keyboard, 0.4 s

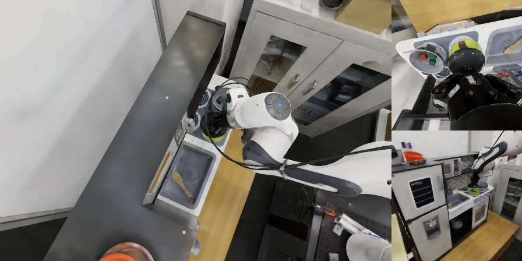R 77 724 269, -35 91 23, -54 0 -84, 30. Camera 841, 0 95 30, 100 0 0

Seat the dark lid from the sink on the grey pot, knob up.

> d10 r3 w21 x30
